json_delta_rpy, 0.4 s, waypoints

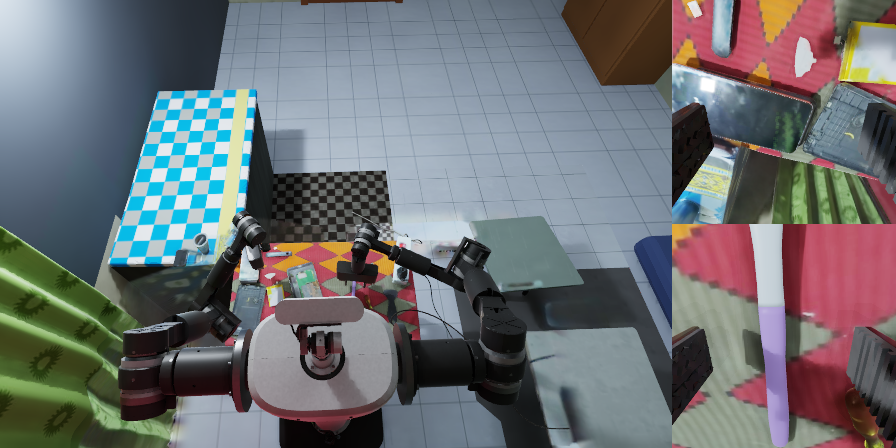R 386 -116 32, 0 1 -100, -15 -99 -1, 65. L 453 245 136, 0 0 -100, -96 -27 0, 69. Camera -159 -18 1426, 50 -2 -86, -4 -100 0

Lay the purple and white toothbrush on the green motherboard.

{"right": {"position": {"x": 2.0, "y": 2.3, "z": -7.4}, "rotation": {"roll": 0.3, "pitch": -0.3, "yaw": 0.8}, "grip": 0.46}, "left": {"position": {"x": -0.1, "y": 0.0, "z": 0.0}}}
